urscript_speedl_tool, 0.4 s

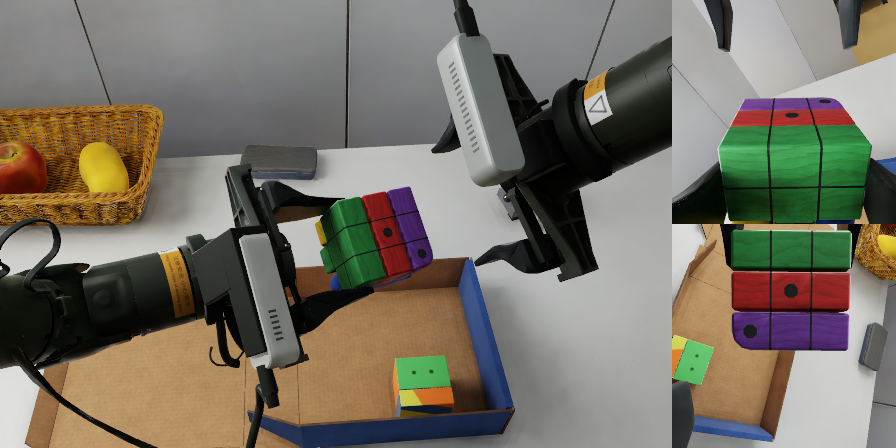R 98 347 331, -54 80 26, -31 -47 82, 91. L 8 393 323, 89 16 42, 30 48 -83, 71. Camera 652, 0 75 66, 100 0 0

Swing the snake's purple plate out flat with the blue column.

speedl(in_tool([0.000, 0.001, 0.000, 0.00, 0.00, 0.00]), a=5) # right
rq_move(20) # right
speedl(in_tool([0.000, 0.000, 0.000, 0.00, 0.00, 0.00]), a=5) # left
rq_move(115) # left
